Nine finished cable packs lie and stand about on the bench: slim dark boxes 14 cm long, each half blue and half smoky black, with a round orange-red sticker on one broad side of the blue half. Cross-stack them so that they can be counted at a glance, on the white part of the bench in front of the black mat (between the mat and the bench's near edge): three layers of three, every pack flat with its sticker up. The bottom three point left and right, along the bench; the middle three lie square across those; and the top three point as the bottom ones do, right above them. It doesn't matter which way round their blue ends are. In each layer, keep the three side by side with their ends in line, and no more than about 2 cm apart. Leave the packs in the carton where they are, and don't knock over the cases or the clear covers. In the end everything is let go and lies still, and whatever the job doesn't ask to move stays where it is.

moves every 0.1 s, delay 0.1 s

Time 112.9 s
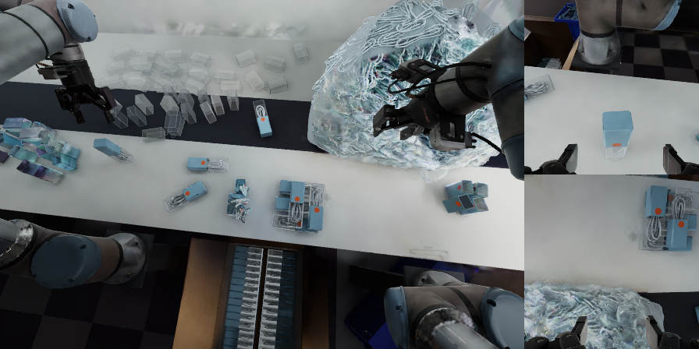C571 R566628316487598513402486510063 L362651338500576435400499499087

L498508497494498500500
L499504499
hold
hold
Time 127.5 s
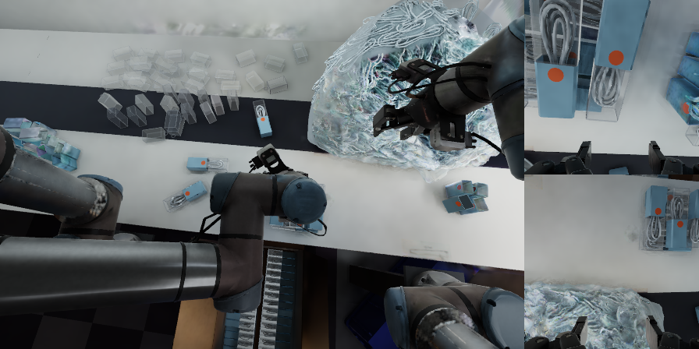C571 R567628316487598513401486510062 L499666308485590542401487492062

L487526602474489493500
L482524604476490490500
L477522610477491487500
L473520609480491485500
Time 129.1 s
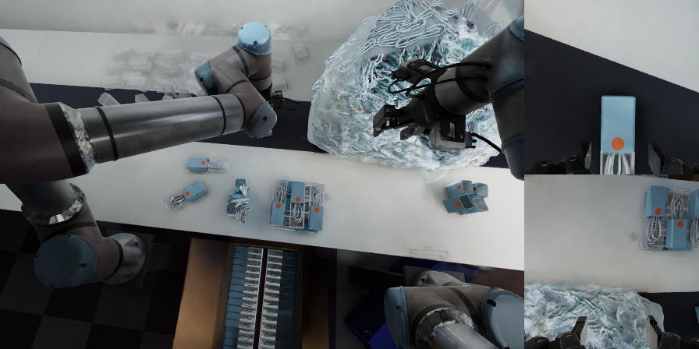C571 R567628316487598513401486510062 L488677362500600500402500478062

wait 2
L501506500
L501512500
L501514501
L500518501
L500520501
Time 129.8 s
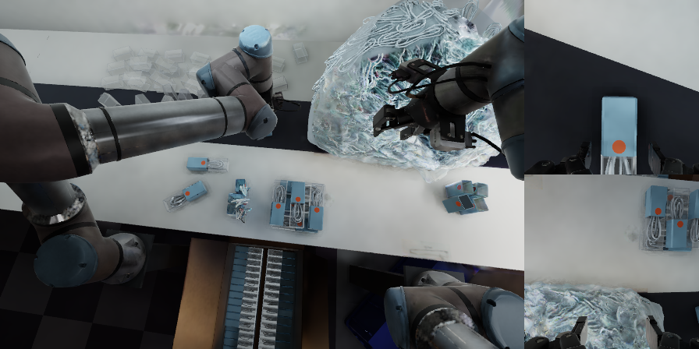C571 R567628316487598513401486510062 L488680362500600500402500478062

L500522500
L500522500
L500520500
L500517500
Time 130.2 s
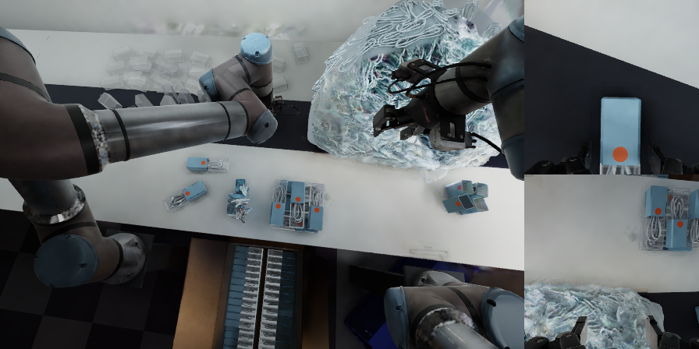C571 R567628316487598513401486510062 L488685362500600500402500478062

L500512500
L500507501
L500503501500500500466
L500501501500500500466
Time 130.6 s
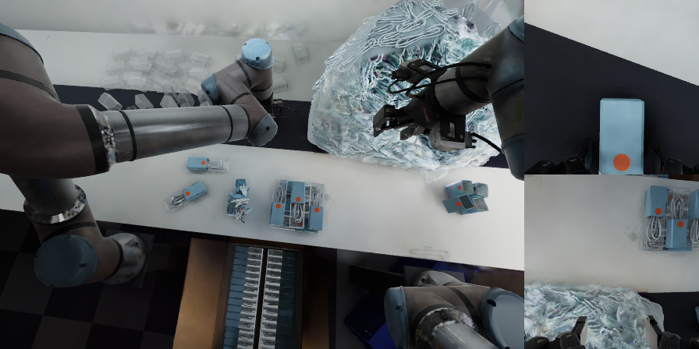C571 R567628316487598513401486510062 L488688362500600500402500478062

L499500501500500500466
L499499501
L499499501500500500481
L500498500500500500486
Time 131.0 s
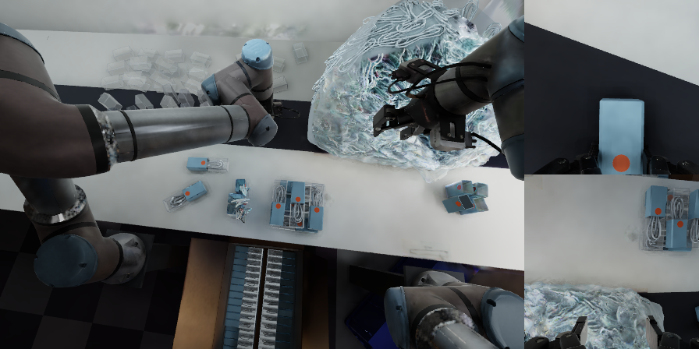C571 R567628316487598513401486510062 L488688362500600500402500478042

L500498500500500500486
L500498500500500500486
L500491500
L500485500
L500472501
L500462501
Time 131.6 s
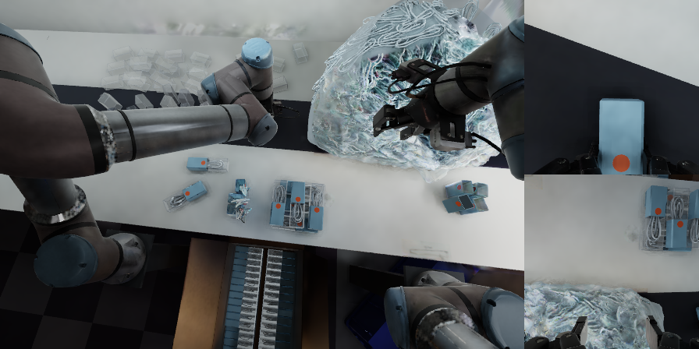C571 R567628316487598513401486510062 L488686362499600500402499478042

L500463501
L500466501
L500476500
L500484500
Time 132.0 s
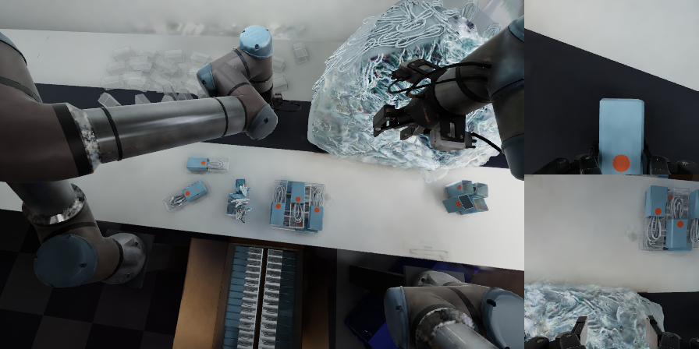C571 R567628316487598513401486510062 L488678362499600500402499478042

L500491500
L500494500
L501496500
L501498501
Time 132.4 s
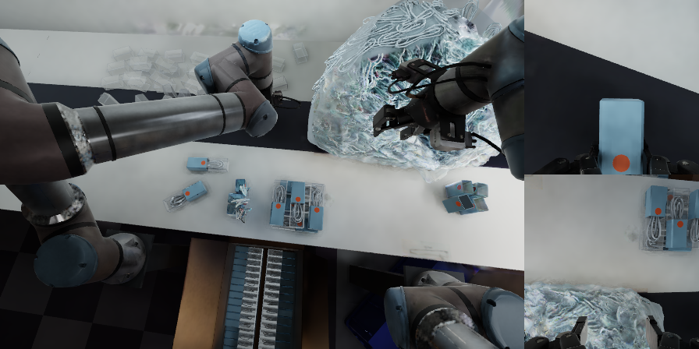C571 R567628316487598513401486510062 L488676362499600500402499478042

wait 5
L501501498500501500490
L504499492500505500490
L510497483500512500490
L517495471500520500490
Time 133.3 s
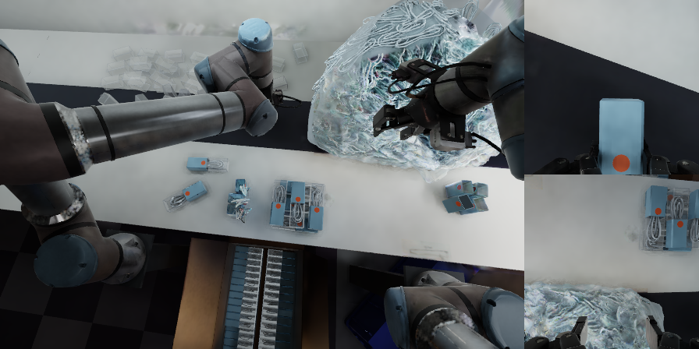C571 R567628316487598513401486510062 L488675362500600500402500479042

L524491459500528500490
L530488448500536500490
L534486437500544500490
L536485428500550500490
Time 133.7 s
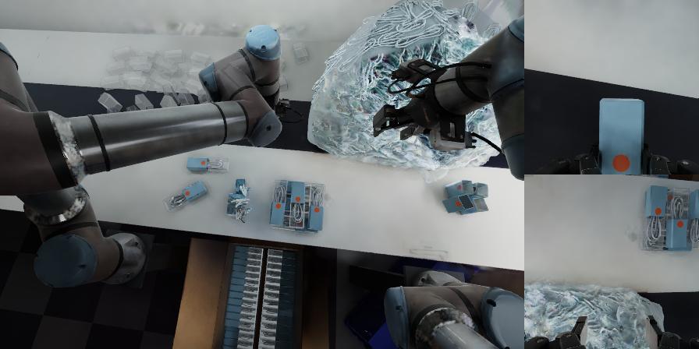C571 R567628316487598513401486510062 L494673354500600500400500500042

L536484420500555500490
L535483414500559500490
L533482409500562500490
L529482406500563500490
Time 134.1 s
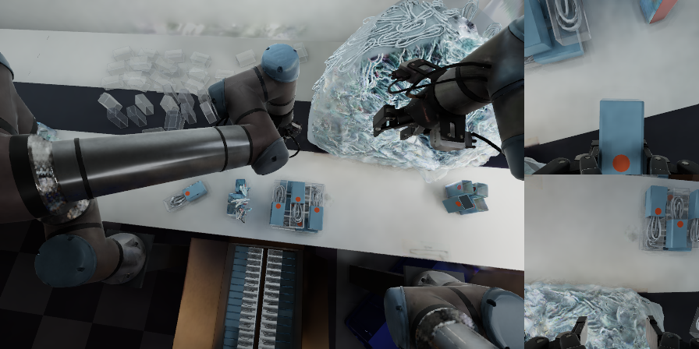C571 R567628316487598513401486510062 L503670336500600500410500543042

L525483406500563500490
L521484407500563500490
L517485410500561500490
L513486415500558500490
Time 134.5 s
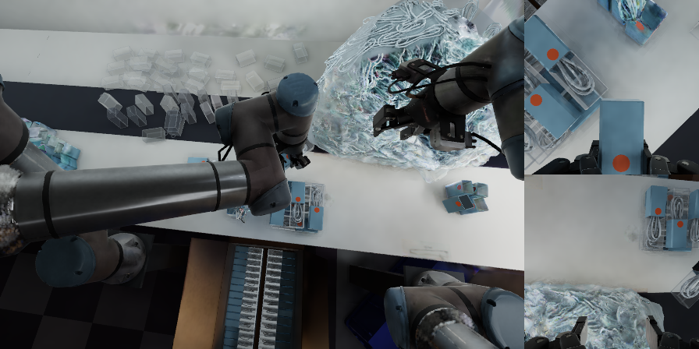C571 R567628316487598513401486510062 L510665313501600500443500582042

L509487421500553500490
L505489430500548500490
L502491440500541500490
L501493452500533500490
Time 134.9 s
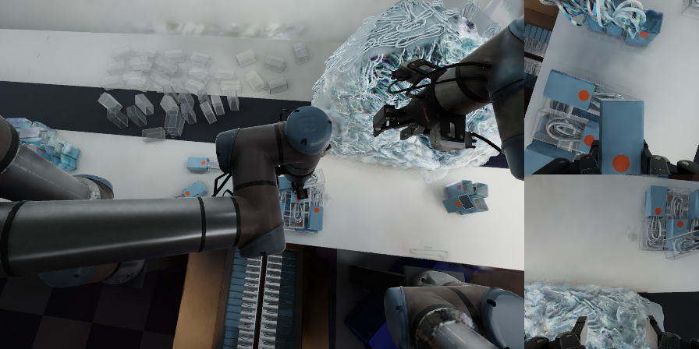C571 R567628316487598513401486510062 L512662294501600500485500599042

L500495465500524500490
L499497477500516501490
L499498486500509501490
L499499492500505501490
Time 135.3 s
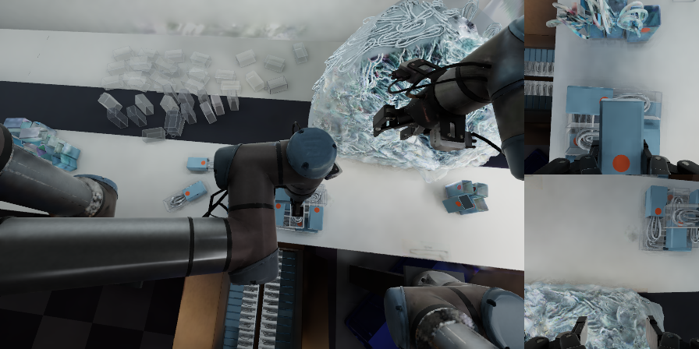C571 R567628316487598513401486510062 L513661285501600500509500600042

L499500496
L499500498
hold
hold
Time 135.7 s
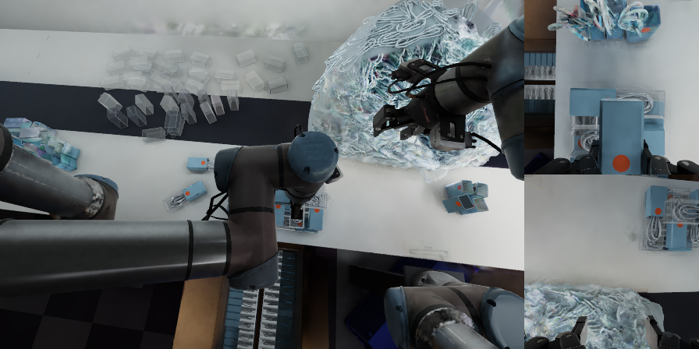C571 R567628316487598513401486510062 L513661284500600500511500599042

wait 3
L500506500
L500512500
L500518500
L500523500
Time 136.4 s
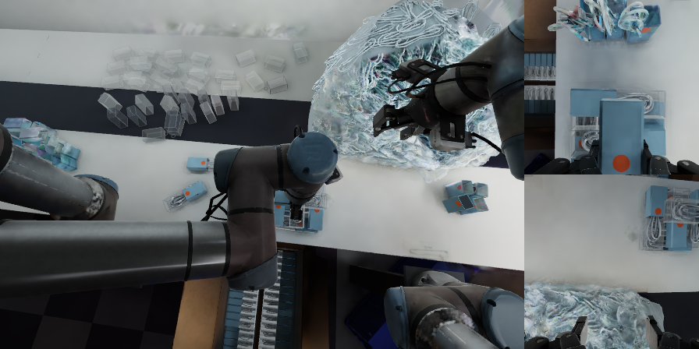C571 R567628316487598513401486510062 L512662284500600500511500599042

L500525500
L500526500
L500526500
L500521500
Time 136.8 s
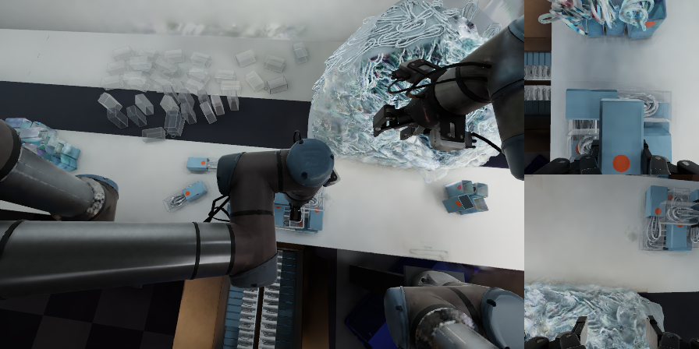C571 R567628316487598513401486510062 L512667284500600500511500599042

L500518500
L500515500
L501511500
L501508500
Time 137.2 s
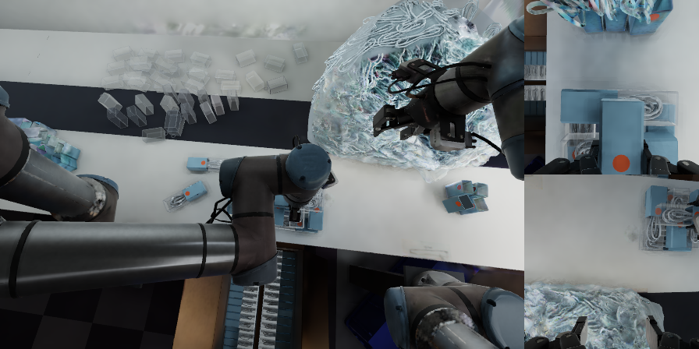C571 R567628316487598513401486510062 L512671284500600500511500599042

L501504500500500500514
L500502500500500500513
L500501500500500500513
L500500500500500500513
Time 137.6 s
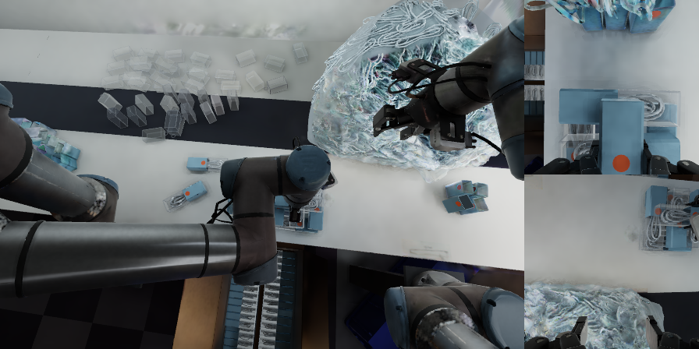C571 R567628316487598513401486510062 L513672284500600500511500599045

L500493500500500500507
L500485500
L500468500
L501452501
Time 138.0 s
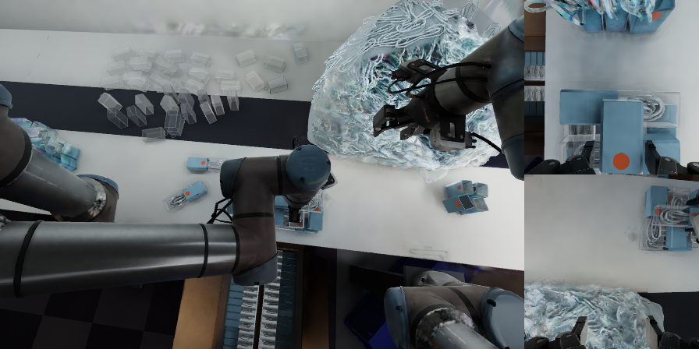C571 R567628316487598513401486510062 L512671284500600500511500599055

L494444507
L488441514
L473442527500499499507
L460443538500499499507
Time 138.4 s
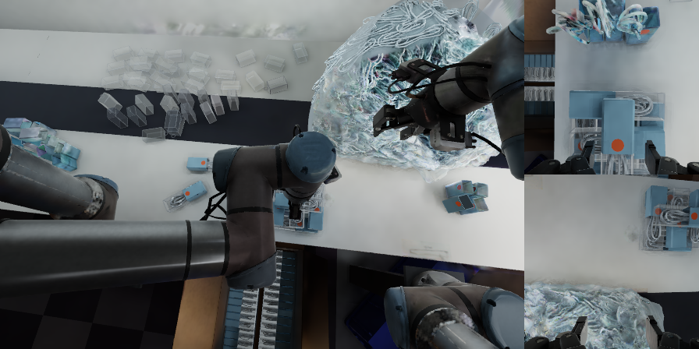C571 R567628316487598513401486510062 L511659285500600500512500599055

L449444545501498500507
L458457536500499500507
L453458538
L449458538500499500500
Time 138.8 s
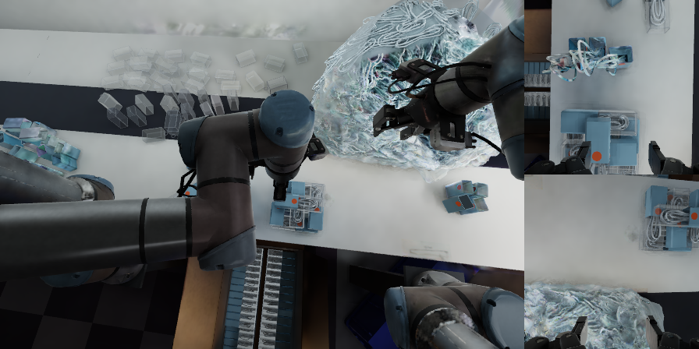C571 R567628316487598513401486510062 L501647294500600500511500599062

L442454541
L440453538
L441455535
L451463528500499500500
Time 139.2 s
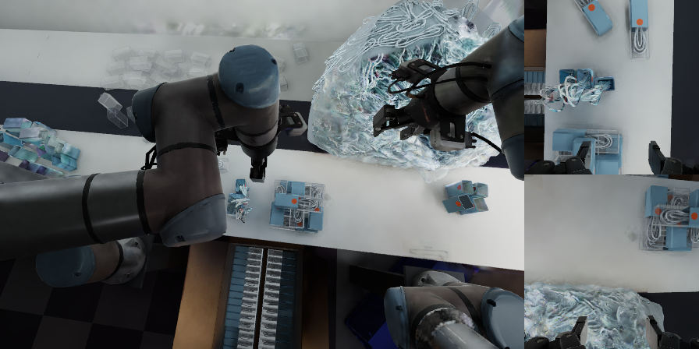C571 R567628316487598513401486510062 L489636303500600500510500599062

L460470522
L474480515
L484487509
L491492505
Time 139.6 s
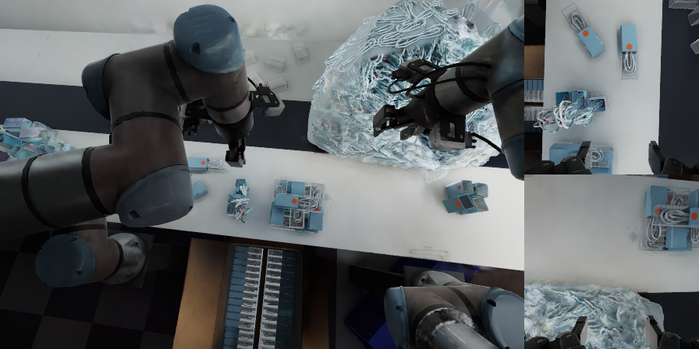C571 R567628316487598513401486510062 L478629309500600500510500600062

L496496503
L498497502
L499498502
L499498501
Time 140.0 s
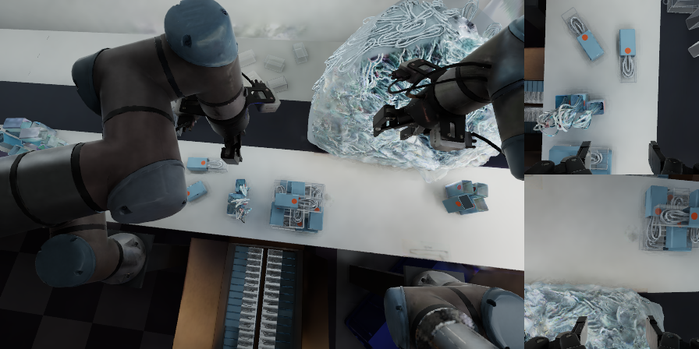C571 R567628316487598513401486510062 L477628309500600500510500600062

hold
hold
hold
hold
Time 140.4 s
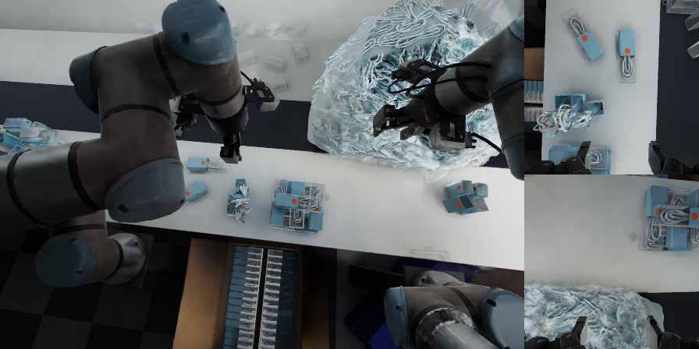C571 R567628316487598513401486510062 L477627309500600500509500600062

hold
L497508503
L487529511
L469558522500499500500
L447588530
L425611533500498501500
L435592526
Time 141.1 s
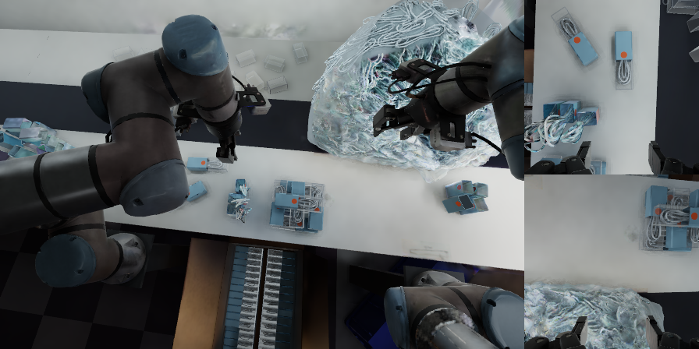C571 R567628316487598513401486510062 L471639314501600500509500600062

L422597521
L415593514
L431572509
L431567504
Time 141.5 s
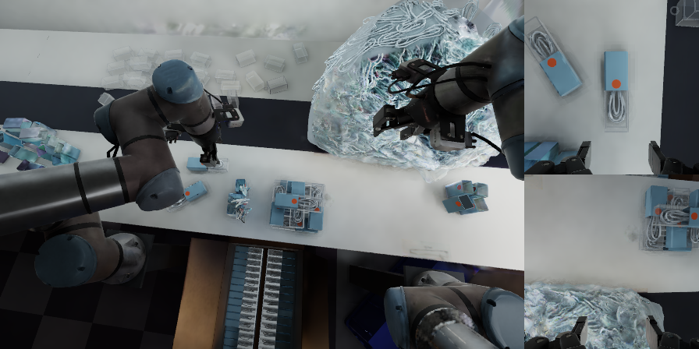C571 R567628316487598513401486510062 L453662320500600500508500600062

L444551500500499500500
L460536499
L474523498
L485513498
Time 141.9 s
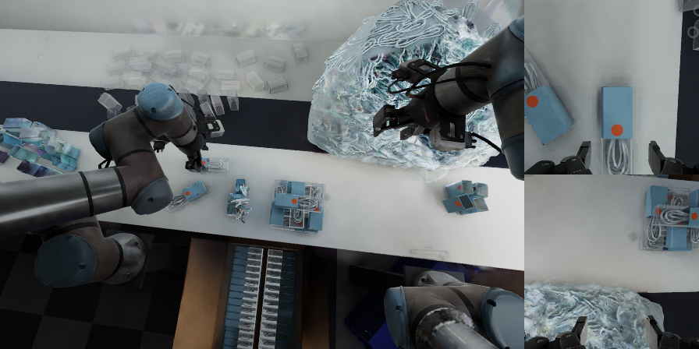C571 R567628316487598513401486510062 L438676321500600500507500600062

L492507499
L496504499
L498502500
hold
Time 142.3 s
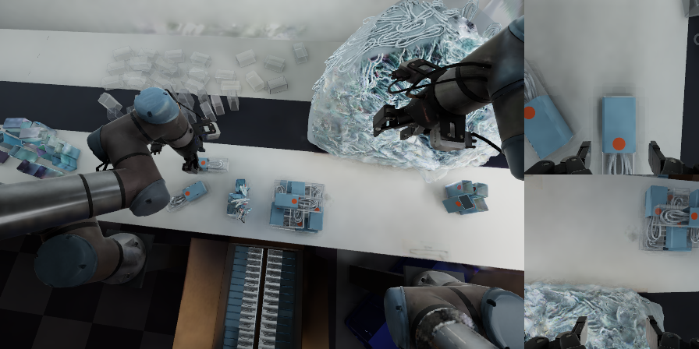C571 R567628316487598513401486510062 L436677320500600500507500600062

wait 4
L501505500
L502511500500499500500
L503514500
L503518500
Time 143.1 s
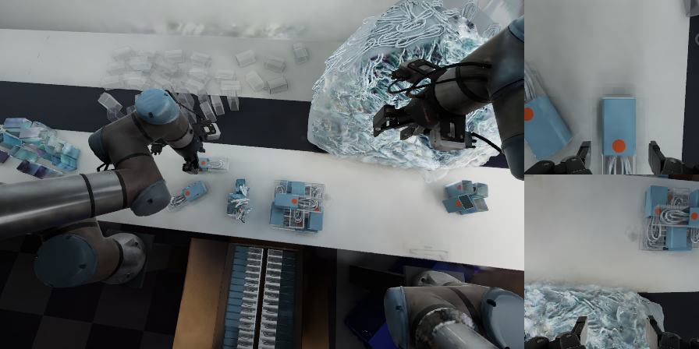C571 R567628316487598513401486510062 L436679320500600500506500600062

L502521500
L502522500
L501520500
L501518499
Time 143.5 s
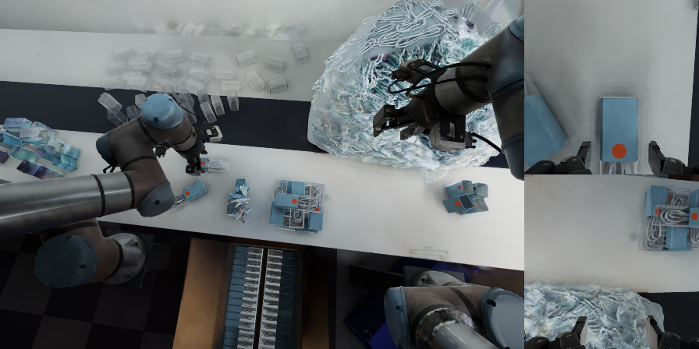C571 R567628316487598513401486510062 L437683321500600500506500600062

L500516499
L500511499
L500507499
L501503499500500500466
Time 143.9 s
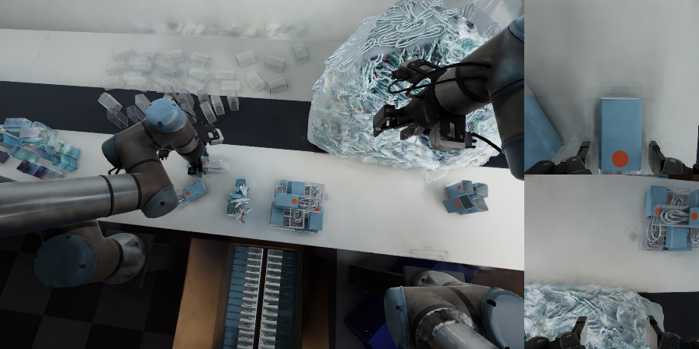C571 R567628316487598513401486510062 L437687321500600500506500600062

L501501500500500500466
L501499500500500500466
hold
L501498500500500500481
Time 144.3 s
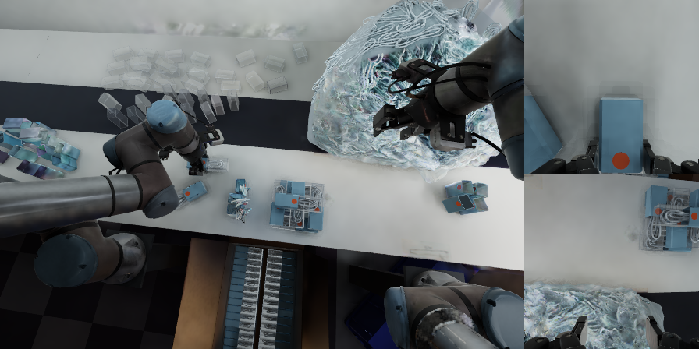C571 R567628316487598513401486510062 L437688320500600500506500600045

L500495500500500500486
L500495500500500500486
L501495500500500500486
L501490500
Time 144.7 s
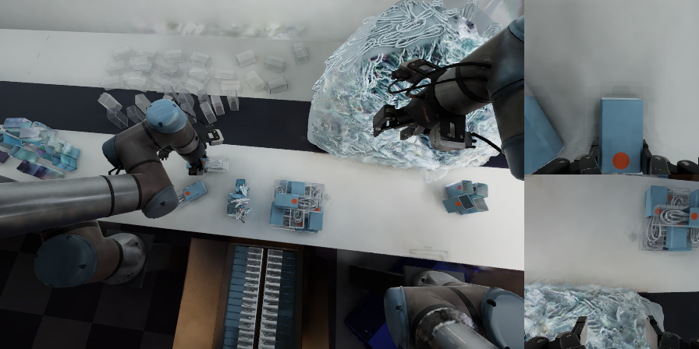C571 R567628316487598513401486510062 L436687320500600500506500600042

L501484500
L501467500
L501453501
L501435501
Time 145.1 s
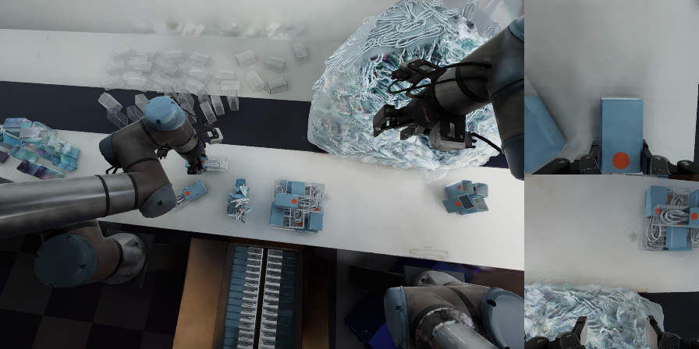C571 R567628316487598513401486510062 L436684320499600500506500600042

L500423500
L509424501
L518428501
L538434501
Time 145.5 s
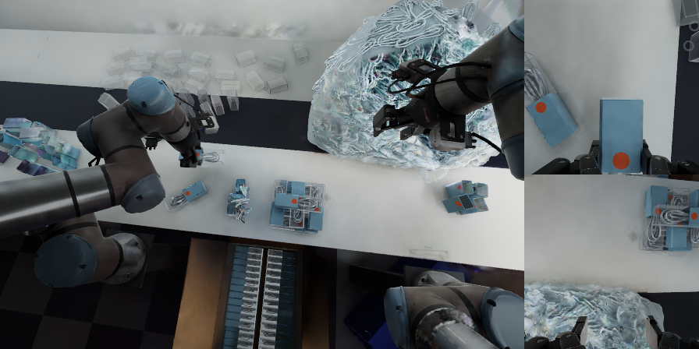C571 R567628316487598513401486510062 L438665321499600500506500600042

L554439500
L567441498500501499490
L555456498
L559457496
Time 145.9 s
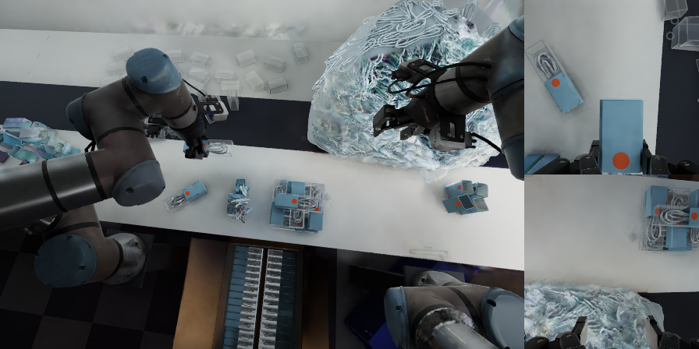C571 R567628316487598513401486510062 L448653321500600500506500600042

L557460494500502500490
L558460492
L551465492
L542471493
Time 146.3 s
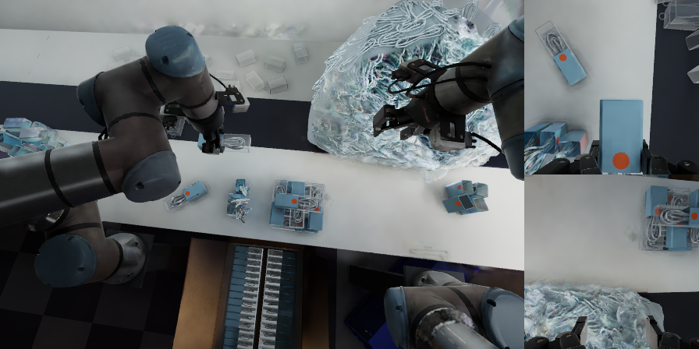C571 R567628316487598513401486510062 L464642319500600500507500600042

L528480495
L517488497
L509493498
L504496499
